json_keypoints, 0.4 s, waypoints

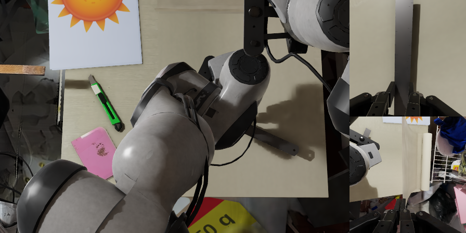R 304 -192 437, 36 -20 -91, 80 -43 41, 3. L 254 -92 43, -2 2 -100, 60 -80 -3, 25. Camera 55 153 1309, 20 -11 -97, -47 -88 0
{"right": {"points": [260.7, -167.6, 546.4, 294.7, -186.9, 432.4, 313.5, -196.8, 442.1]}, "left": {"points": [256.8, -94.3, 163.2, 267.5, -110.6, 42.7, 240.4, -74.4, 43.8]}}

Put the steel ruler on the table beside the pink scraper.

{"right": {"points": [261.5, -166.6, 546.2, 298.1, -185.6, 433.0, 314.1, -194.1, 441.4]}, "left": {"points": [279.6, -1.9, 167.9, 280.5, -11.9, 47.9, 278.2, 8.0, 47.9]}}
